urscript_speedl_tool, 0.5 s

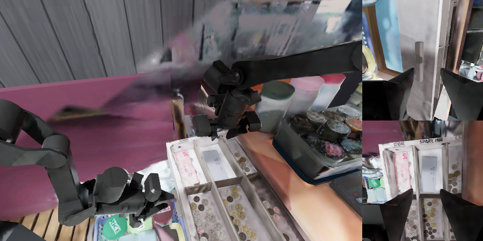R 122 391 386, -7 98 20, 99 3 16, 46. L -41 522 247, 86 45 23, 43 -89 12, 45. Camera 454, 0 64 77, 100 0 0

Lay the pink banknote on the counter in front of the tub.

speedl(in_tool([0.003, -0.005, 0.006, 0.00, -0.02, -0.02]), a=5) # right
rq_move(122) # right
speedl(in_tool([0.000, 0.004, -0.004, 0.03, -0.01, -0.01]), a=5) # left
rq_move(120) # left
